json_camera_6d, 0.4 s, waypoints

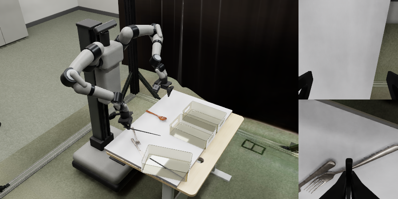R -129 177 1823, 17 83 53, 27 -56 79, 6. L 96 -42 2028, 1 83 56, -84 -30 46, 89. Camera 1239, 0 -83 -56
{"right": {"position": [-0.129, 0.177, 1.823], "rotation": [-0.946, -0.009, 0.324, 0.274, -0.556, 0.785], "gripper": 0.006}, "left": {"position": [0.096, -0.042, 2.028], "rotation": [-0.547, 0.479, -0.687, -0.837, -0.298, 0.458], "gripper": 0.089}}

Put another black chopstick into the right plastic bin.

{"right": {"position": [-0.096, 0.142, 1.739], "rotation": [-0.916, -0.045, 0.398, 0.361, -0.526, 0.770], "gripper": 0.000}, "left": {"position": [0.095, -0.042, 2.028], "rotation": [-0.547, 0.479, -0.687, -0.837, -0.298, 0.458], "gripper": 0.089}}
